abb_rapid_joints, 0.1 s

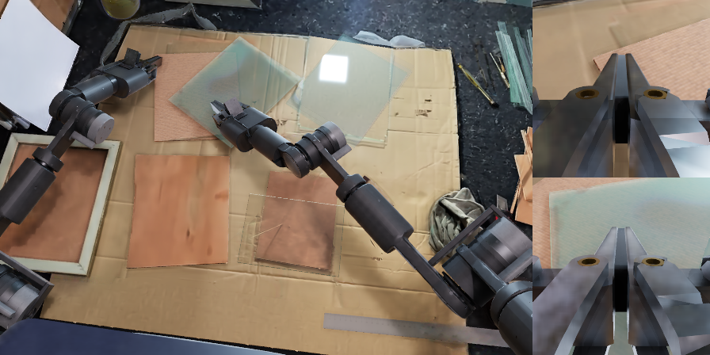R joints -48 99 39 -51 25 28 3, 662 152 34, 62 58 -53, 68 -73 -1, 0. L joints -109 -85 115 -81 -2 42 -13, 771 319 27, 79 -21 -57, -25 -97 0, 0. Camera 49 -49 975, 43 6 -90, 14 -99 0
T_ROB_R: MoveAbsJ [-47.5,98.8,38.5,-50.5,24.9,27.9,3.2], vmax, fine, tool0;
T_ROB_R: g_MoveTo 0.0;
T_ROB_L: MoveAbsJ [-109.3,-84.6,114.5,-80.9,-2.2,41.8,-12.6], vmax, fine, tool0;
T_ROB_L: g_MoveTo 0.0;

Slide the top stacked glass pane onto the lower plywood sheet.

T_ROB_R: MoveAbsJ [-48.2,97.5,38.5,-53.6,23.7,29.0,4.5], vmax, fine, tool0;
